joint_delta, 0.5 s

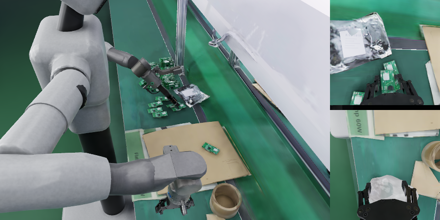R joints 60 106 -81 -113 13 2 67, 232 -423 142, 0 20 -98, 100 0 0, 72. L joints 6 45 30 -120 -81 26 46, 382 173 28, 62 -18 -76, 2 -97 25, 43. Camera 131 -784 869, 15 73 -67, 98 -20 0

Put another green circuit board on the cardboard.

L499495506508507497495479
